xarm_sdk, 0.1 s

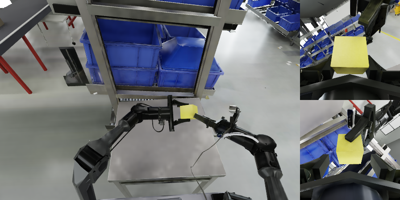R 278 -177 290, 70 69 -19, -37 58 72, 84. L 320 -125 273, 2 -100 -6, -88 1 -47, 55. Camera -83 36 814, 67 0 -74, -3 -100 -3
right.set_servo_cartesian([277.6, -177.4, 290.1, 104.8, 41.8, 144.3])
right.set_gripper_position(850)
left.set_servo_cartesian([320.0, -124.8, 273.1, -97.7, -61.5, -172.1])
left.set_gripper_position(553)

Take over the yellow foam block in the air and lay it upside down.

right.set_servo_cartesian([277.5, -176.6, 289.0, 104.8, 41.6, 144.6])
left.set_gripper_position(480)
